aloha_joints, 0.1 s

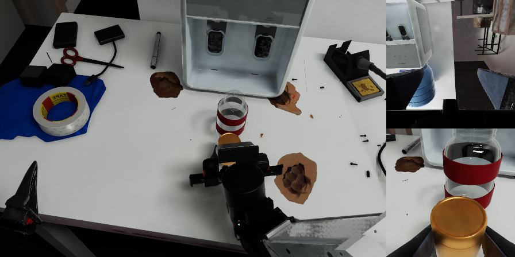R joints 41 124 53 49 24 8, 426 -9 37, 90 28 -33, 30 -96 1, 44. L joints 2 4 5 0 1 5, 244 303 200, 100 -3 0, 3 100 6, 88. Camera 70 -3 611, 56 11 -82, 19 -98 0
[0.039, 0.063, 0.081, 0.008, 0.024, 0.085, 1.00, 0.721, 2.165, 0.931, 0.854, 0.418, 0.145, 0.50]

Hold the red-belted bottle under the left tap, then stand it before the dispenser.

[0.039, 0.063, 0.081, 0.008, 0.024, 0.085, 1.00, 0.715, 2.185, 0.946, 0.863, 0.413, 0.141, 0.40]
